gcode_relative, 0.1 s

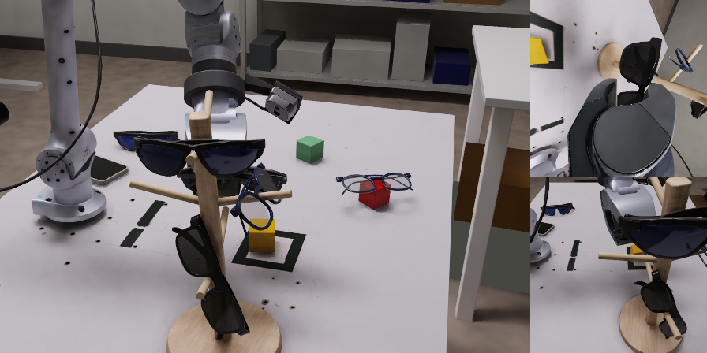R 306 -135 169, 21 -69 -69, 24 -65 72, 60. Camera 547 -857 594, -20 86 -48, 97 23 0

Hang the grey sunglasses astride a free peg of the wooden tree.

G91 G1 X-0.6 Y-0.7 Z0.4 A-0.4 B-0.3 C-0.3 S48.5
